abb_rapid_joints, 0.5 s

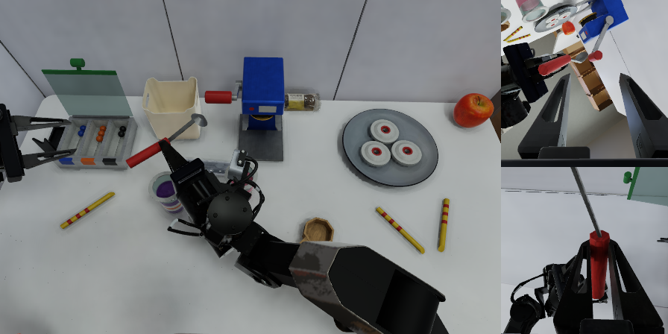R joints 60 130 -76 -65 -21 86, 344 152 216, 77 62 17, 12 12 -99, 14. L joints 21 100 -95 61 -63 -85, 336 299 251, 49 -76 -41, 84 29 46, 42. Camera 56 0 656, 50 2 -86, 3 -100 0
T_ROB_R: MoveAbsJ [60.1,129.9,-75.7,-65.3,-21.1,86.5], vmax, fine, tool0;
T_ROB_R: g_MoveTo 14.4;
T_ROB_L: MoveAbsJ [20.7,100.2,-94.5,60.8,-62.6,-85.0], vmax, fine, tool0;
T_ROB_L: g_MoveTo 41.5;

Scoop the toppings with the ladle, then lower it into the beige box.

T_ROB_R: MoveAbsJ [63.9,139.9,-93.6,-64.7,-30.3,88.4], vmax, fine, tool0;
T_ROB_R: g_MoveTo 0.0;
T_ROB_L: MoveAbsJ [22.1,94.6,-84.8,54.4,-67.5,-94.9], vmax, fine, tool0;
T_ROB_L: g_MoveTo 40.3;
